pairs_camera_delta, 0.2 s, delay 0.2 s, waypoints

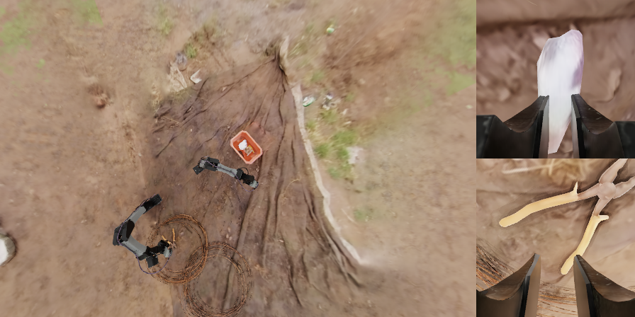R -656 775 1236, 34 25 91, -23 96 -17, 27. L 114 232 1309, 55 49 68, -50 84 -20, 16. Camera 1497, 0 -20 -98

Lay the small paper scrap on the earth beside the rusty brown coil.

R: position x=+64 y=-57 z=-7 rotation rx=+16.9 ry=+16.0 rz=+16.9 grip=+1 | L: position x=-57 y=+125 z=-71 rotation rx=-4.8 ry=+21.1 rz=+22.2 grip=-16
